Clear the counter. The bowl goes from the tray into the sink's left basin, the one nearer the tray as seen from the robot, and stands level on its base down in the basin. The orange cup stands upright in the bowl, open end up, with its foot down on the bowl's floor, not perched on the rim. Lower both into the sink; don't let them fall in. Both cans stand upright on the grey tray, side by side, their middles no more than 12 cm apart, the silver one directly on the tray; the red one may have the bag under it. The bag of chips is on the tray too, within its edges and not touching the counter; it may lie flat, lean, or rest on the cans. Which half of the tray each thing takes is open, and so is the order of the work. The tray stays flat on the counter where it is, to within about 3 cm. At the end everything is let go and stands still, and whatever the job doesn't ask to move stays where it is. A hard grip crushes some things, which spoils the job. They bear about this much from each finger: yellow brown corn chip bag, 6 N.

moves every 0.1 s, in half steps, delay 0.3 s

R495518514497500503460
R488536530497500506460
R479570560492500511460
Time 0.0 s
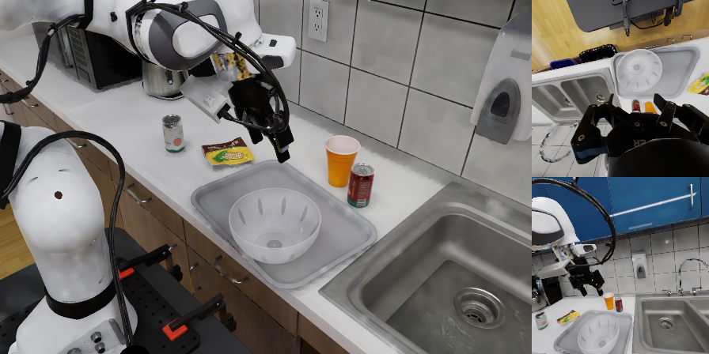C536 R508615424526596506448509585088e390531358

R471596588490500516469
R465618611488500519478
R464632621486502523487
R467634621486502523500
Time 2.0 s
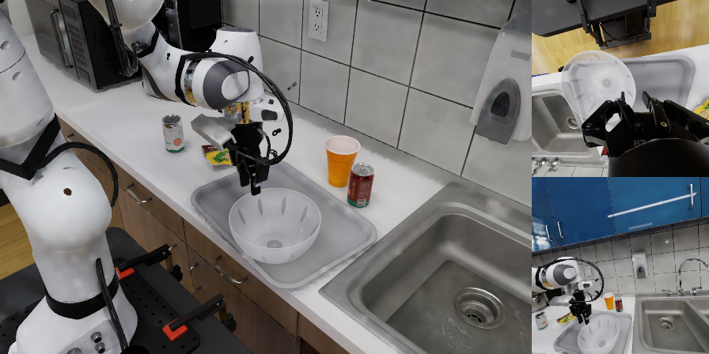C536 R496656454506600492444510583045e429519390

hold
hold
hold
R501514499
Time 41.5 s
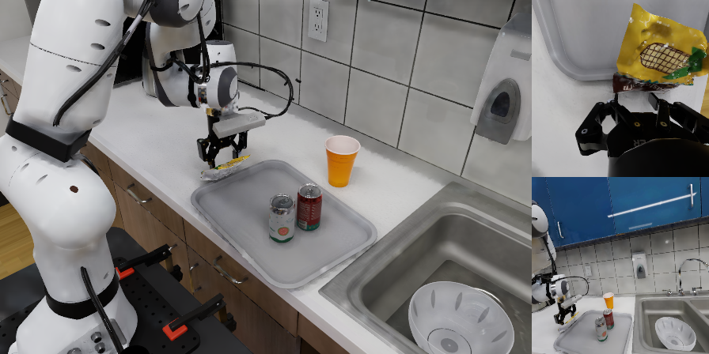C536 R476679508500600498418499442070e456537423

R528500430
R522502443507500501500
R515500456507500501500
R504498470507500498500
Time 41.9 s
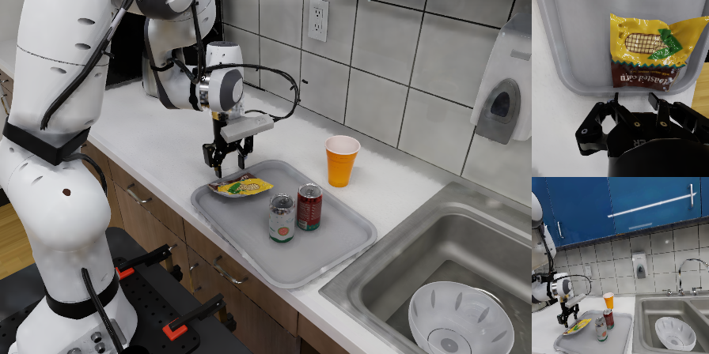C536 R482678497500600497420498440070e455533418

R495496485507500498500
R491494492506500500500
R491494495506500500500
R491494495506500500500
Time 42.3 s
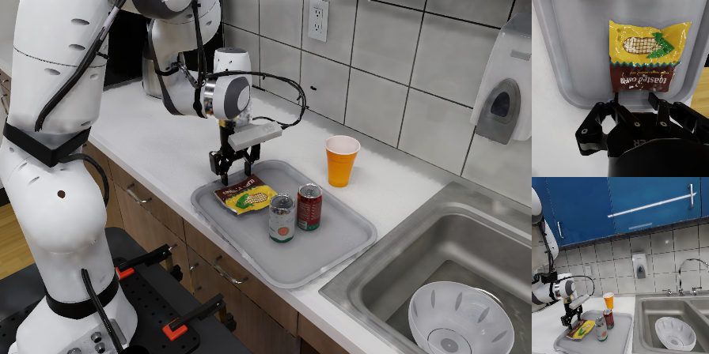C536 R484679493499600498420498440070e456532416

R491496495506500500500
R493496493
R494496494
R497496497
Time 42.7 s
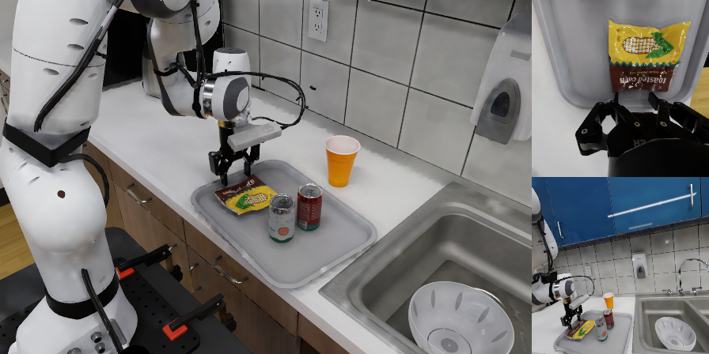C536 R484679492500600499420499440070e455532415

hold
hold
hold
hold
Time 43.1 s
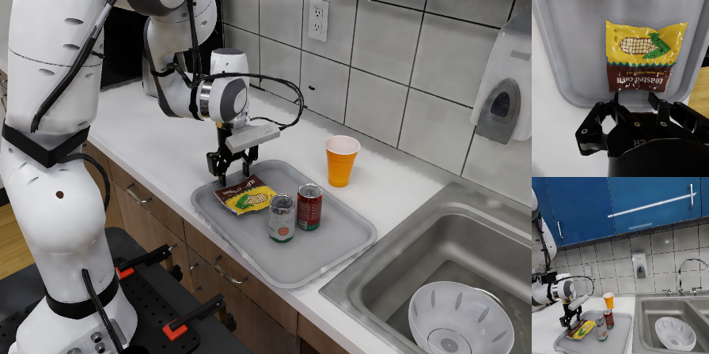C536 R483678491500600500420500440070e455531414

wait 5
R500478503
R500454503
R511404503500504500500
R523362497499506496500
R555340498497516492475
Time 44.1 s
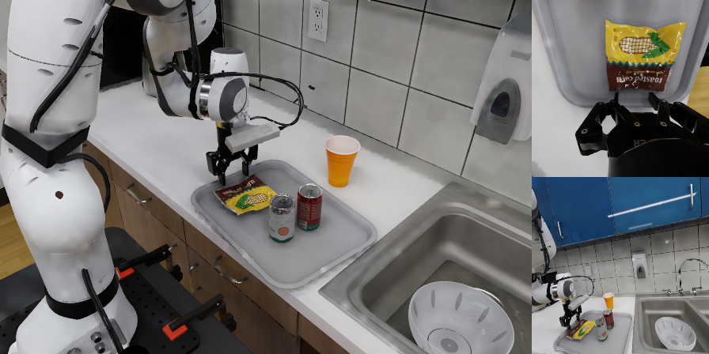C536 R483677492499600501420500440070e453529412

R581334497497524489475
R616366501498538487478
R643402507500548486487
R664448511500558486500
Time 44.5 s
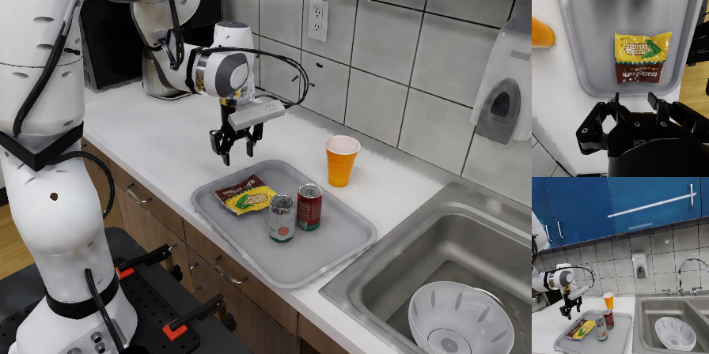C536 R490657494502600503416503446058e446525407

R677482515500562486500
R679504522500564486500
R676516528501562487500
R650530528498554490500
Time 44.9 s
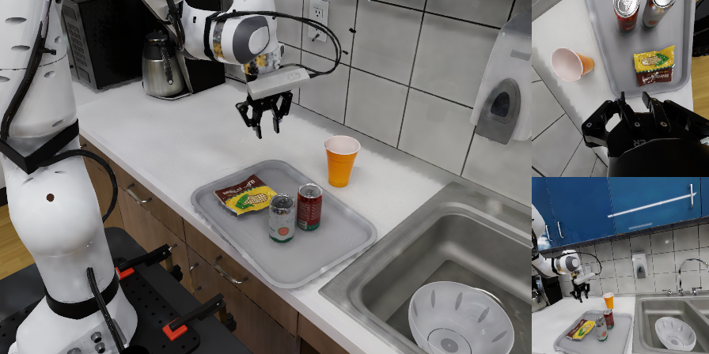C536 R512642494512599505406513468045e445524404

R629538527498546490500
R588544524497532494500
R556544520496522496500
R531532516494514497500
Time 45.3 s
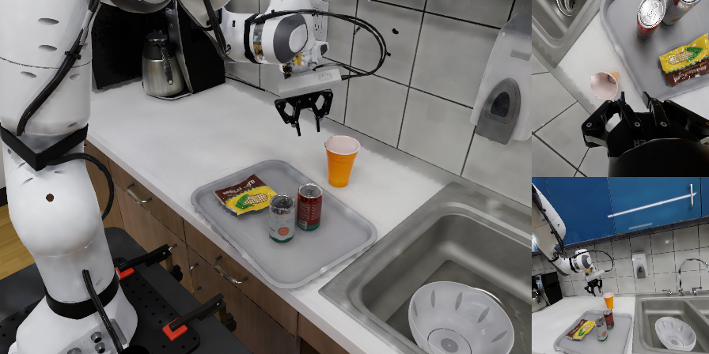C536 R535644496519598504402519494045e456529408

R520518514496510496500
R514508511496506496500
R514502508494506494500
R514502505494506494500
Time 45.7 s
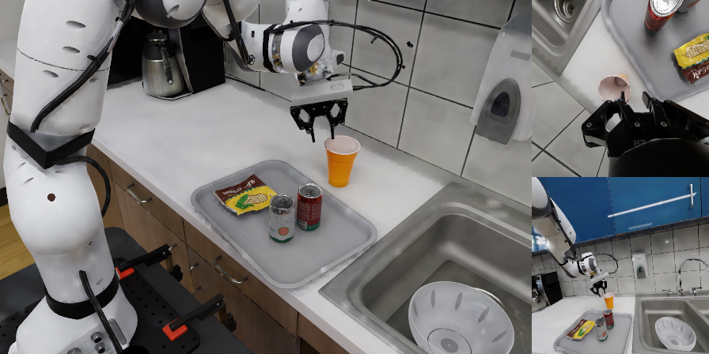C536 R540649497519598503402519500045e462533411

R513504504494506494500
R509506503494506497500
R506506500
R504504499
